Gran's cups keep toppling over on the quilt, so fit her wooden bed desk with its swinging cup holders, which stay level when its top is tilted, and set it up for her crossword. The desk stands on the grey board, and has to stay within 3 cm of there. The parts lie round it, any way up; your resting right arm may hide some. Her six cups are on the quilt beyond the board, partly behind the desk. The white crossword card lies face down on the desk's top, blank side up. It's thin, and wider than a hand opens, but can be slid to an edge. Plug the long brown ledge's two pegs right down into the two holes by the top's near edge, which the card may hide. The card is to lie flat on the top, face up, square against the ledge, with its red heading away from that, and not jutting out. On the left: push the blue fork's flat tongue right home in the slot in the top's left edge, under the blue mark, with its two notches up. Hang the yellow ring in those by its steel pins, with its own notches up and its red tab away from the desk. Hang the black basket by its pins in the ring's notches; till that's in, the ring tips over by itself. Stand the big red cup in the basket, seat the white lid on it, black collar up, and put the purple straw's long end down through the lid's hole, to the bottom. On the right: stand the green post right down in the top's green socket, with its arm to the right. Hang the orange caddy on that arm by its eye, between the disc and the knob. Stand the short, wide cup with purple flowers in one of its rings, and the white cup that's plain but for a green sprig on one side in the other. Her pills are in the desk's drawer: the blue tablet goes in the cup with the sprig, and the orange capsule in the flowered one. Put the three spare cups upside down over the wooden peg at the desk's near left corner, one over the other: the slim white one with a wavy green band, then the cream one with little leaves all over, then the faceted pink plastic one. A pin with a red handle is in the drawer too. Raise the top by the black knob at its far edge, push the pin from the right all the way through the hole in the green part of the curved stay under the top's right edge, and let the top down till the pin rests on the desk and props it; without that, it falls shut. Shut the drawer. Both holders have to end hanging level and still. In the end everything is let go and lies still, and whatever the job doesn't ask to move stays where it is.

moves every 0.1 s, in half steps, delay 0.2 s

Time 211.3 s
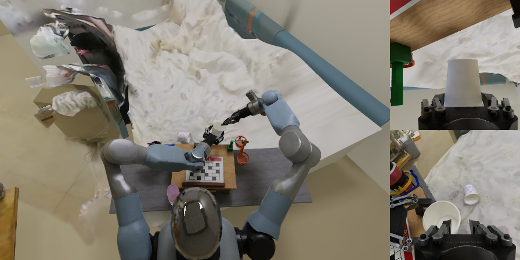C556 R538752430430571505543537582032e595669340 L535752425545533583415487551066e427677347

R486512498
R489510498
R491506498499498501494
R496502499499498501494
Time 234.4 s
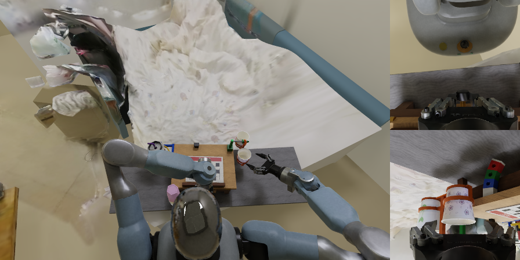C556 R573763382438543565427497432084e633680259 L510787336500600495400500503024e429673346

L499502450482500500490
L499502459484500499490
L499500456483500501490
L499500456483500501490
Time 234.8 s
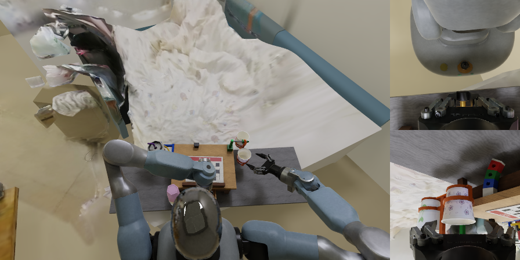C556 R573763382438543565427497432084e633680259 L509787324500598480400500503024e427679348

L498500469489500501490
L499500475492500500490
L500500476492500500490
L500502476492500500490
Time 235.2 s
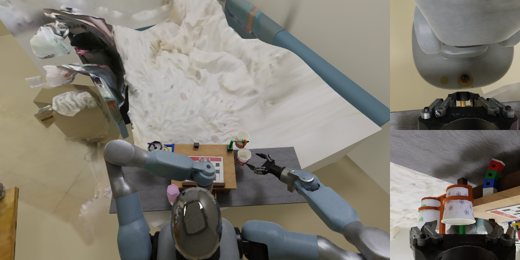C556 R573763382438543565427497432084e633680259 L509787319499596473400500503024e427681349

L500502479492500500490
L499500480492500500490
L500500482492500500490
L501500484494500500490
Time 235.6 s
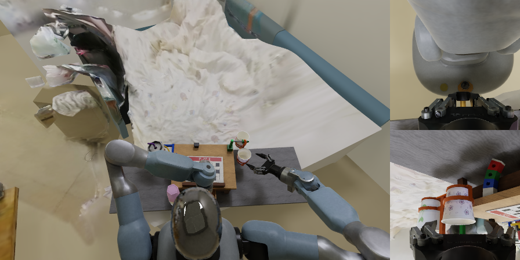C556 R573763382438543565427497432084e633680259 L509787315499595468400500503024e427682350

L499502489
L501500493
L500500494
L500502494
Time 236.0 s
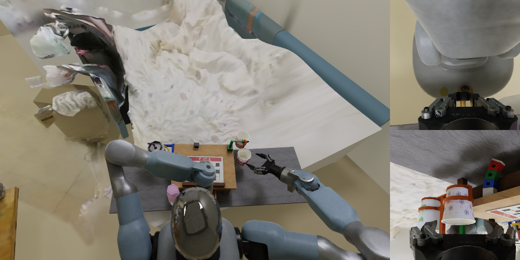C556 R573763382437543565427497432084e633680259 L509787314499594467400500503024e427683350

L500500494
L500500494
L501500496
L501500496
L501502496
L501502496
L501500496
L501500496
L501500496
L501500496497500500517
L500502497497500500517
L500502500500500500515
L500500503500500500505
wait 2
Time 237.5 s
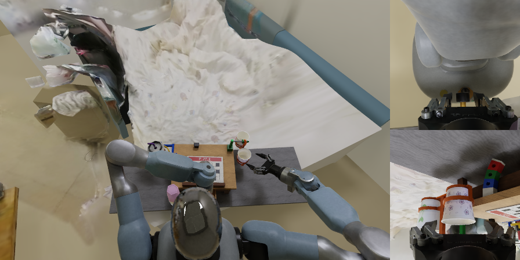C556 R573763382437543565427497432084e633680259 L509787313499594465400500503039e427683350

hold
L499484507
L499466513
L504456520
L505456521
L498452520505496494500
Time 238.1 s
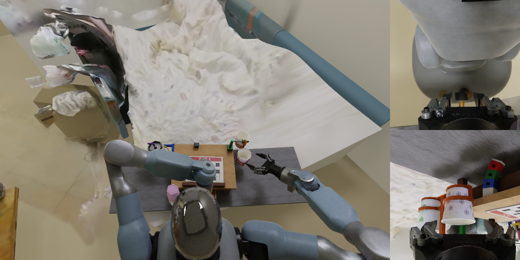C556 R573763382437543565427497432084e633680259 L509782315498594465400499504040e425681348

L494444519511492488500e451456459
L477428514515490484500e417448437
L464416513517488481500
L457414512519486479500
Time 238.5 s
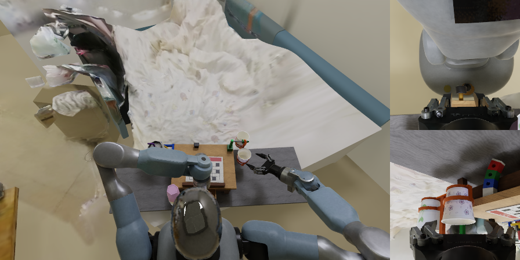C556 R573763382437543565427497432084e633680259 L507771318506595470400506499040e415676341

L454416507519488479500
L459430504517490483500
L469442505515492486500
L483470501507496493500
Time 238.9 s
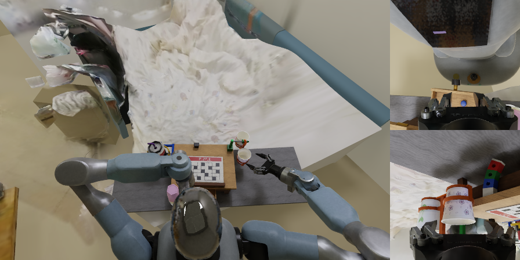C556 R573763382437543565427497432084e633680259 L499755320522596483403521491040e396673325

L494490500e489490479
Le502488491
hold
hold
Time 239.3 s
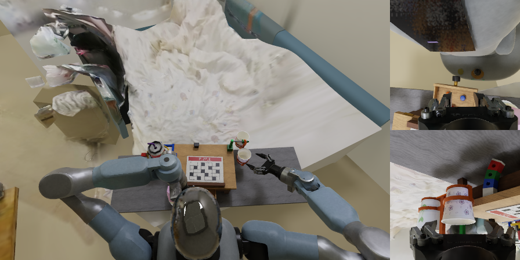C556 R573763382437543565427497432084e633679258 L497751321526596486404524490040e389673318

hold
R506488500503498494500 L500496518
R508476500505494488500 L499492540500498497500
R504462496505492486500 L497490567498494493500
R497458492501492484500 L492490578497492492500
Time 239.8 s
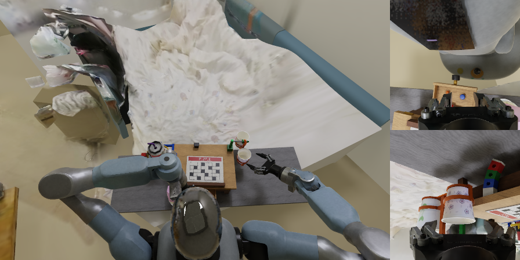C556 R574760381438545564429502430084e631677256 L496750325527595486404525490040e388674318

R463446475488492481460 L484496590495492490500e483522495
R436438461475492477460 L477502595495492488500e481524494
R405444450466492481460 L470510591495492488500
R398464446464496484473e473446519 L466514583497492489500
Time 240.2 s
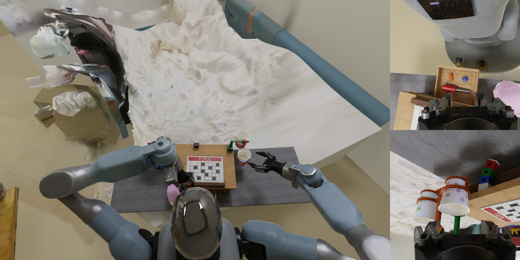C556 R568751377442558556432503427055e628671254 L494750340533593484406531487040e386677318

R393484442461500484484e465434539 L468516563497494492500
R398498441459502482493 L470514548497496492500
R399512436462504482500 L482508527
R402520436465506479500e387376563 L492504512e501488493
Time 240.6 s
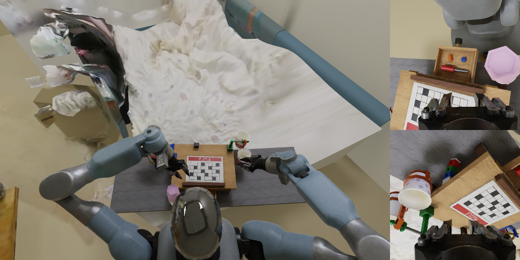C556 R548746366449578538430489429029e618658258 L488752352539590483408537484040e383682317

R404534433466506478500e342360560 Le505480494
R413542435468506476500
R418552432470506473500
R423556433474506472500e333436549
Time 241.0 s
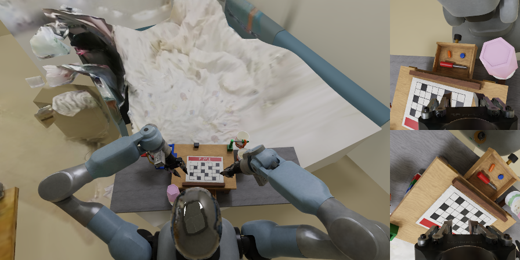C556 R526752352464592518423481440029e590636271 L487753354540590483409537482040e382682316

R428564433477506472500e340458547
R434568433481506470500 Le504484496
R441572437484506470500 Le505482494
R449572443488504468500e434506594
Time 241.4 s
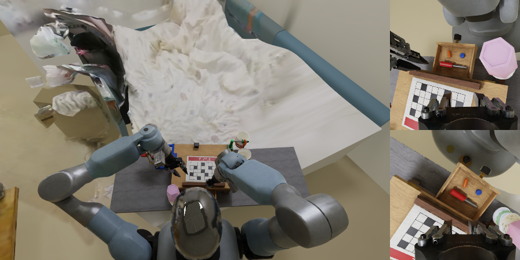C556 R513763340480598506416487447029e565628281 L487753354541590483409538483040e382681316

R459562450491502474500e491516618
R459550456493498483500
R475526477497498492500
R488508492e506508532
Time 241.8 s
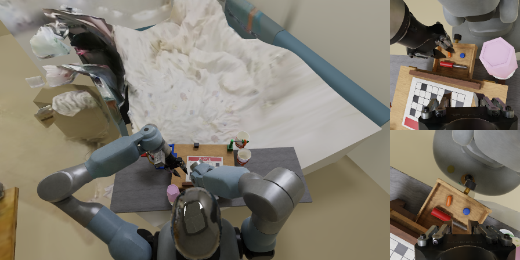C556 R505776331500600501413500451029e552628294 L487753354540590483409537482040e383679315

R496498502e514504515
R494498500
R496498502
hold
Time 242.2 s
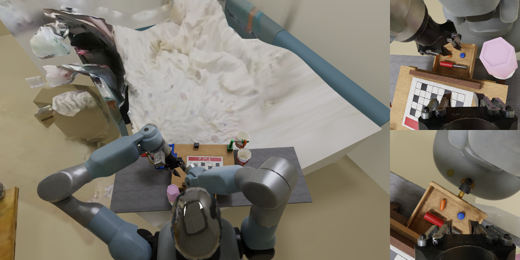C556 R504777329501600500413501450029e552630301 L487753354540590483409537482040e383679315

hold
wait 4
R499522499
R497542497
R501550493e507530582
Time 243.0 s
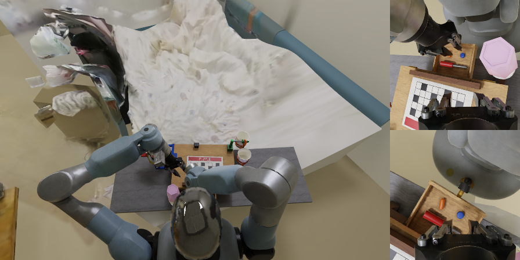C556 R503778330500600501413501450029e552631304 L487753354540590483409537482040e383679315

R505548491e516536584
R501536490
R502524491
R503512497500500500494e519518533
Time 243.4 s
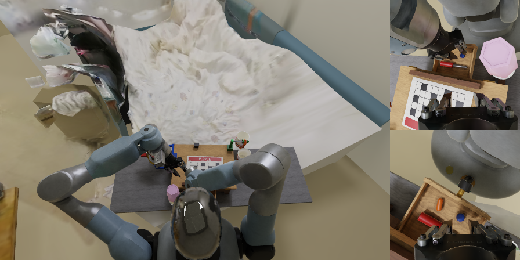C556 R503787330501600501413501450029e553636315 L487753354540590483409537482040e383679315

R503506497500500500494e523514528
R500502494497500500488
R503502497499500499488
R501500499500500500488
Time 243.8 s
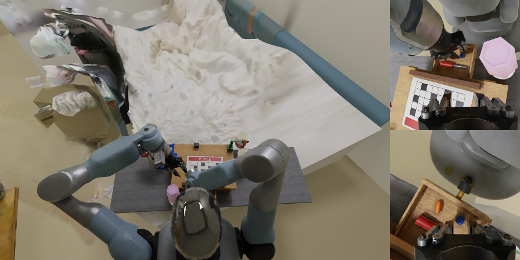C556 R503788329501600500413501450021e555638320 L487753354540590483409537482040e383679315

R501500499500500500491
R501500499500500500492
R501500499500500500495
R501500499500500500495
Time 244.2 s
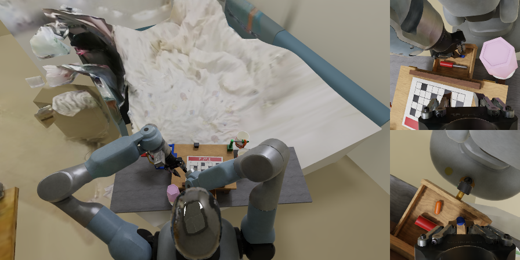C556 R503788329501600500413501450015e555638320 L487753354540590483409537482040e383679315

R501478499500500500504
R501456499
R500444503e568500493
R499444504e577510504
